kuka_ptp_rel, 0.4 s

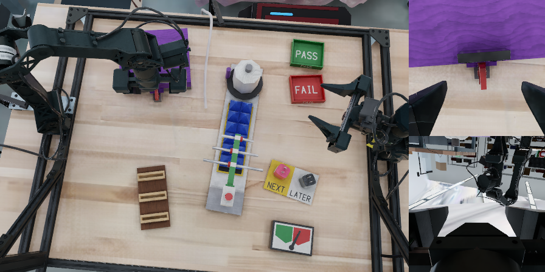R joints 0 1 0 4 19 -5, 56 -224 193, 32 95 3, -94 32 -8, 80. L joints 21 95 62 -55 -1 -74, 103 190 65, 2 -3 -100, 8 -100 3, 80. Camera -258 27 964, 26 2 -97, 8 -100 0

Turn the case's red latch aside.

L: PTP_REL {A1 0.51, A2 1.77, A3 1.42, A4 -1.26, A5 0.10, A6 -2.87}
